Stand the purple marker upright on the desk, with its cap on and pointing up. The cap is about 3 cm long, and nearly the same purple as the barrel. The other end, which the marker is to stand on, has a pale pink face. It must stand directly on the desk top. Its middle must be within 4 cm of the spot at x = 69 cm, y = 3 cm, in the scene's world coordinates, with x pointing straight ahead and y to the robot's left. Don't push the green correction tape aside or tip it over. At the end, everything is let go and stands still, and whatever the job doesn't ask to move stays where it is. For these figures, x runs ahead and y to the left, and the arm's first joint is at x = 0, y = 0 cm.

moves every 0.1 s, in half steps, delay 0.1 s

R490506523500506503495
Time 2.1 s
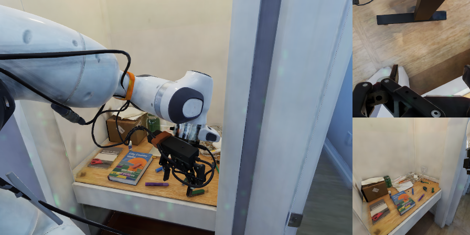C525 R496619372480596482424496565088e432519301

R481514546500514503495
R466530592500526507491
R456542629498536509495
R453556660496542512492
R458566676495546514500
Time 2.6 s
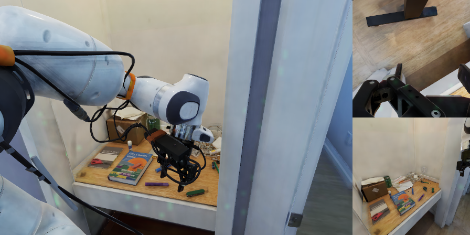C525 R490624386475596487434493575077e437519308

R466578682494548515492
R473584682492548517495
R477592680491548518500
R482598681490548520500
R486604679487548520500
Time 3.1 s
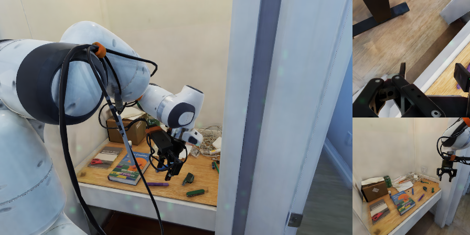C525 R483638414465593493456491589068e449521329

R490610677487550520500
R492618674486550522500
R496624672486550522500
R500618653486548522500
R504612638486544522500
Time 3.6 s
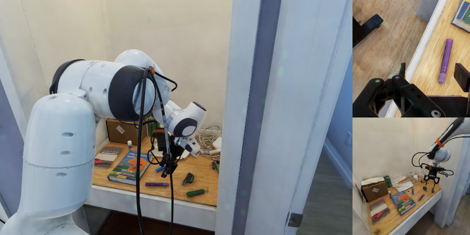C525 R480658442453588498485494599068e463533354

R506590609488536519500
R507568588491530516500
R504536561494520511500
R502512541498512506500
R500496527499508504500
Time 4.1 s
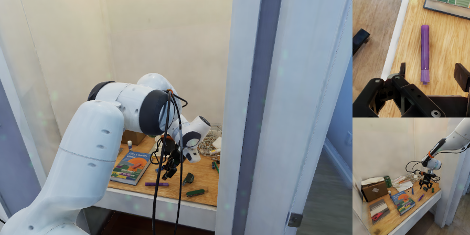C525 R481675457445584502504499600068e471548368

R498490519499506504500
R498490516499506504500
R496492512499506504500
R497496508
R498498503
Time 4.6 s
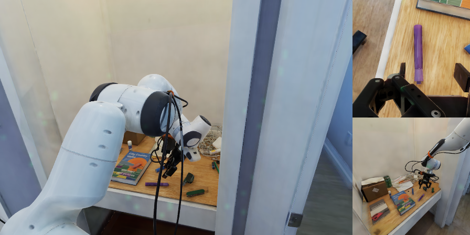C525 R481673459445583504506499600068e471549369

hold
hold
hold
hold
hold
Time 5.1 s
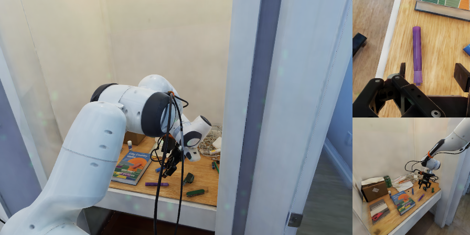C525 R481674460444583504507500600068e472550369

hold
hold
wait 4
R482528491500500500476
R465556484500500500476
R453584482498500499479
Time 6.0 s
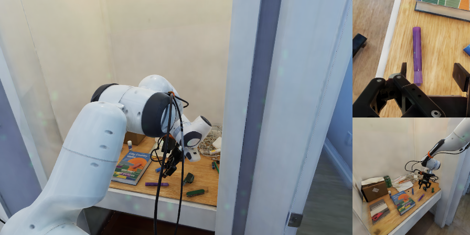C525 R479675459443582504507500600055e472551370

R449604484501500496489
R463590490
R476570492504498495500
R491538496504498495500
R501518498504498495500
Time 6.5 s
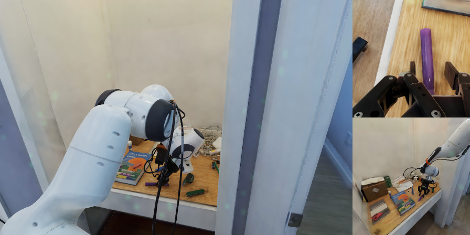C525 R471689457442582502508502600044e472555374

R506506499505498494500
R504504501506498495500
R504502501506498495500
R506502499505498494500
R502502497504498495500
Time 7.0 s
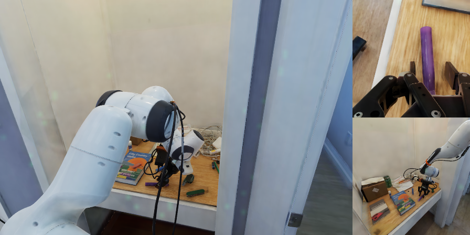C525 R472690458443582504508501600044e472556374

R499502494
R498500493
R499498492
R500496493
R502494494
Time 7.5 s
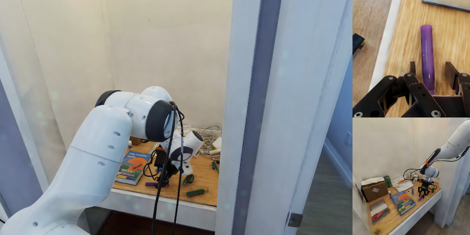C525 R472691458444583504507500600044e472556374

R502494497
R501496498
hold
hold
hold
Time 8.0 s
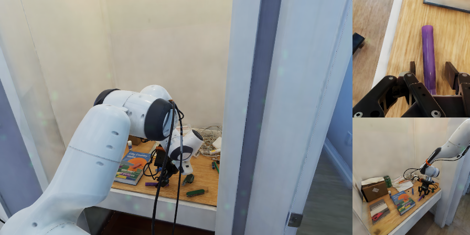C525 R472690457444583504507500600044e471555374

R500502500499500502460
R500502500499500502460
R500502500499500502460
R500500500499500502470
R499500502499500502480
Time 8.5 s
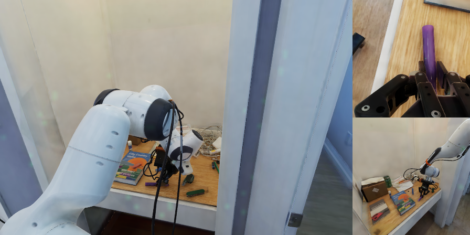C525 R472690457445583504507500600017e471555374

R499500502499500502483
R499484502499500502483
R499470502499500502483
R504436501499500492490
R510406503498500483490
R530382500495502464490
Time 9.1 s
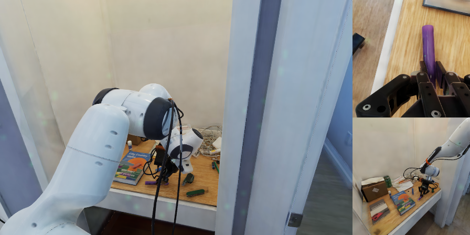C525 R473685459446584505507498600017e469551372

R547368490492500447490
R570384487492502434490
R585404486494502428490
R600438487494502425490
R608464489494502425490
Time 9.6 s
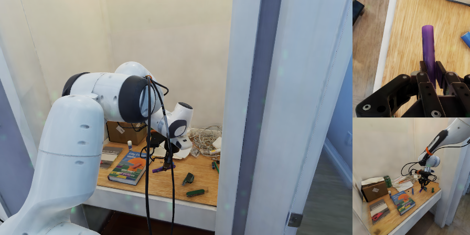C525 R486665459480598501506500600017e458540366

R616484495495502426490
R619496502497502428490
R618500506497502428490
R617502510497500428490
R612506517497500428490
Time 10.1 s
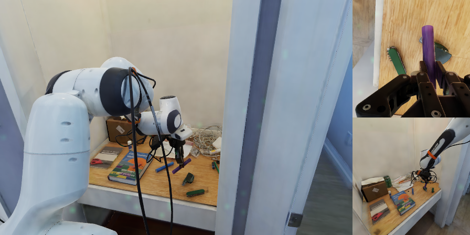C525 R508661457525597496509502600017e450539366

R609510522497498428490
R601516526497496428490
R597522530498496426490
R576532535497494430490
R561542538498494436490
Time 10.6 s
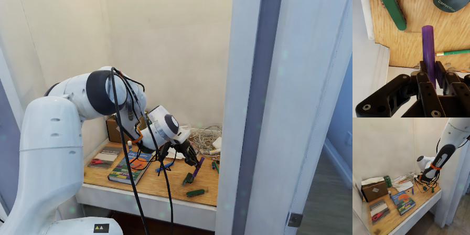C525 R525662455560579492511502599017e441545373

R538548539498492446490
R526552539498492453490
R517548538498492466490
R512542534500492477490
R511528528498492486490
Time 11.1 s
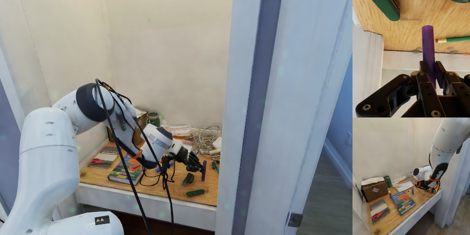C525 R530670457580559490512501599017e430558383

R511514526499492492490
R508508523499492494490
R504506521501492496490
R501508518500492497490
R500510517500492497490
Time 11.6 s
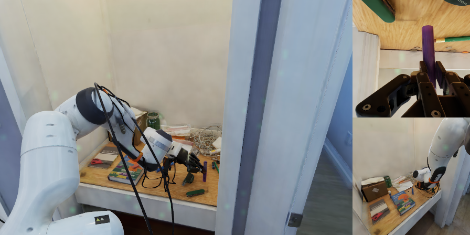C525 R532671458582556491511500599017e429562385

R498514516500494497490
R498514513
R498514509
R499510504
R500504503
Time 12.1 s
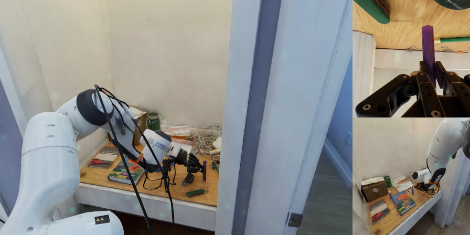C525 R531672460583555493508501600017e429563386

hold
hold
hold
hold
R497498498
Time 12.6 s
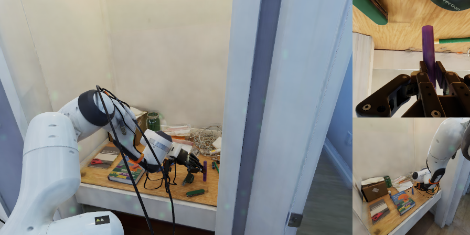C525 R532672461583555493508500600017e429564386

R497498498
R497498498
R498498496
R498498496
R498498496
R498498496
R498498496
R498498496
R498498496
R498500496
R499500494
R499506494
R500512497
R498514499
R500514500
R502516501
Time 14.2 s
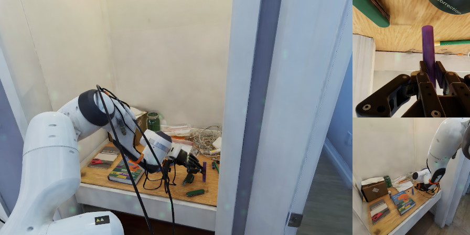C525 R531673460583556493508501600017e430564386

R504518501
R506520502
R506520505
R508522506
R508524506
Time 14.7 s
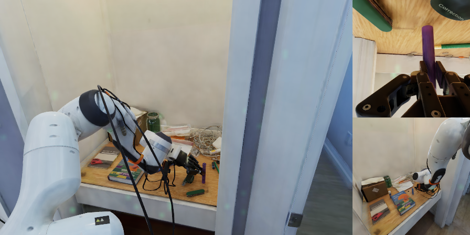C525 R531675459582556492509501600017e430564386

R508526509
R508526509
R508526509
R509522512
R509520512
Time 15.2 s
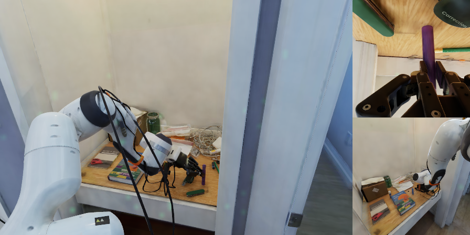C525 R530677459582557492508502600017e430565387

R509520512
R509520512
R509520512
R500500500500500500490
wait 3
R500500500500500500540
R500500500500500500540
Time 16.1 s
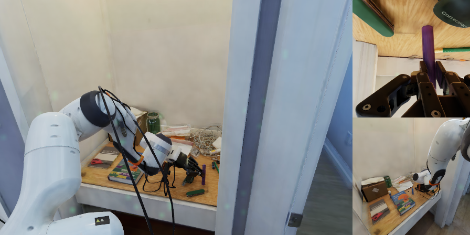C525 R530677459582557492509502600017e430565387

R500500500500500500540
R500498500500500500540
R494496501500500500540
R490492500500500500540
R460472503500500500531
